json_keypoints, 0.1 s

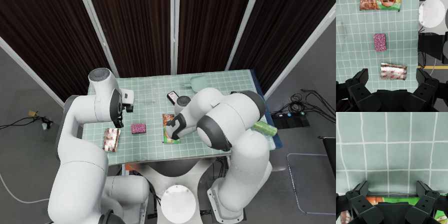R 389 -53 15, 2 0 -100, -100 -1 -2, 85. L 332 246 313, 1 -1 -100, -100 2 -1, 85. Camera -102 48 1158, 47 -2 -88, -7 -100 -1
{"right": {"points": [386.1, -52.3, 135.1, 441.4, -52.2, 16.4, 336.4, -52.8, 13.9]}, "left": {"points": [330.2, 247.7, 432.9, 279.5, 247.6, 312.2, 384.4, 245.2, 313.7]}}

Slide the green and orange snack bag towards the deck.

{"right": {"points": [388.9, -52.0, 134.9, 440.6, -49.8, 14.6, 335.8, -54.2, 15.2]}}
